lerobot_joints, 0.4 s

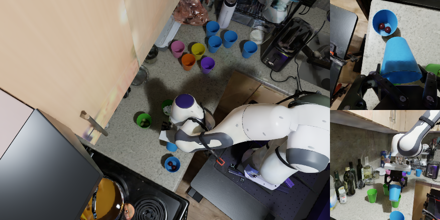R joints 2 -4 18 -150 24 145 69, 392 171 159, -8 22 -97, 94 34 0, 78. Camera 285 389 1424, 17 -22 -96, -79 -61 0
{"j1.pos": 1.7, "j2.pos": -3.8, "j3.pos": 17.7, "j4.pos": -150.2, "j5.pos": 23.9, "j6.pos": 144.5, "j7.pos": 68.9, "grip.pos": 89}

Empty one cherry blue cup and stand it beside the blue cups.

{"j1.pos": -0.4, "j2.pos": 3.7, "j3.pos": 11.6, "j4.pos": -147.6, "j5.pos": 51.9, "j6.pos": 137.9, "j7.pos": 44.5, "grip.pos": 43}
